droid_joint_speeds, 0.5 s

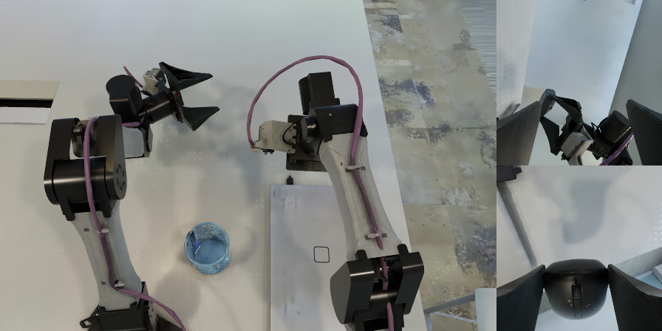R joints 35 145 146 -68 2 -80, 487 63 108, 33 18 -93, 85 38 38, 63. L joints 33 124 63 56 62 -102, 479 342 153, 88 -48 -4, 17 22 96, 86. Camera 41 16 807, 42 22 -88, 46 -89 0

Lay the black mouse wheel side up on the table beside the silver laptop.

[0.00, 0.21, 0.04, 0.16, 0.00, 0.00, 0.75, 0.00, 0.00, 0.00, 0.00, 0.00, 0.00, 0.00]
